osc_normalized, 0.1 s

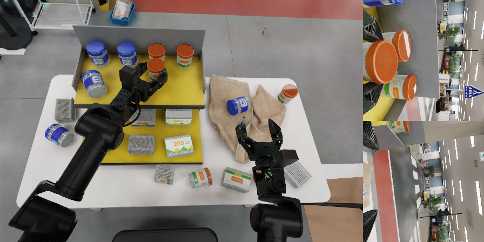R 503 -311 210, 100 0 0, 0 -99 -15, 95. L 711 37 204, 88 -44 -16, -45 -89 2, 59. Camera 149 -2 866, 44 -6 -89, -2 -100 6

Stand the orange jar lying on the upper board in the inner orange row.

[0.000, 0.000, 0.000, 0.000, 0.000, 0.000, -1.00, 0.002, -0.004, 0.001, -0.003, -0.004, 0.002, -0.59]
